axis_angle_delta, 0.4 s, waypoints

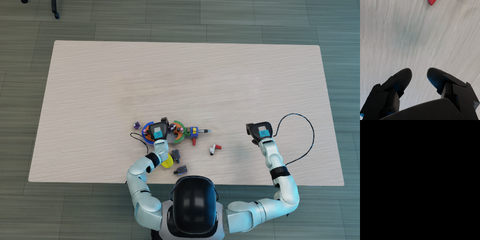R 320 -264 147, 1 1 -100, 90 44 2, 24, tips -11 66 126, -10 97 124, -47 42 56. L 380 119 45, 41 -24 -88, 91 6 41, 0, tips 8 77 122, 8 84 125, 46 40 54. Camera 59 57 1200, 30 0 -95, 3 -100 1

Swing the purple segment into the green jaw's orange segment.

right position: 0.0 0.0 0.0; rotation: 0.11 0.10 0.99 0.1; gripper: 2.9; thumb: 0.0 0.1 0.0; index: 0.0 -0.1 0.0; middle: 0.0 0.0 0.0
left position: -0.1 -0.1 -0.2; rotation: 0.55 0.20 -0.81 0.5
